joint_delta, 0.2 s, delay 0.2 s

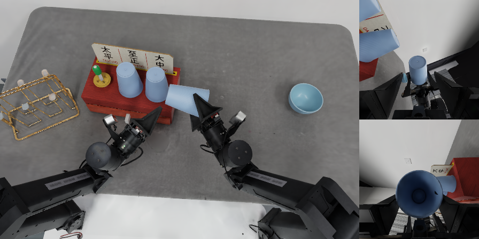R joints 44 83 24 73 7 89, 316 -44 239, 80 57 18, 13 12 -98, 75. L joints -41 76 18 69 -1 -72, 280 51 239, 75 -63 18, -31 -11 94, 77. Camera -1 -8 876, 38 0 -92, 5 -100 2

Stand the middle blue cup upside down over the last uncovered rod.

R502496503503507500481 L500500500500500500502
